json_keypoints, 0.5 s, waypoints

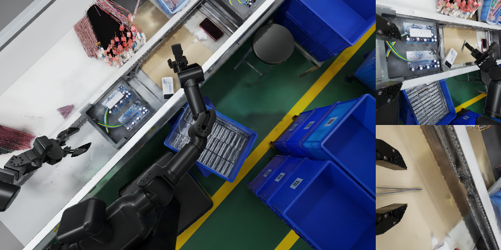R 511 -704 702, 62 -23 -75, -38 -92 -3, 36. L 368 -110 1014, 4 -64 -77, -100 -1 -4, 41. Camera 70 -437 1828, 7 -6 -100, -63 -77 0
{"right": {"points": [437.0, -675.9, 792.4, 521.8, -678.4, 703.2, 500.4, -729.7, 701.6]}, "left": {"points": [363.4, -32.9, 1106.6, 337.8, -110.0, 1013.1, 398.9, -109.3, 1015.8]}}

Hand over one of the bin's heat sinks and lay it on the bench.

{"right": {"points": [448.0, -676.9, 820.9, 555.3, -700.3, 764.9, 523.3, -744.8, 750.8]}, "left": {"points": [363.2, -33.0, 1106.7, 337.5, -110.1, 1013.2, 399.0, -109.4, 1015.9]}}
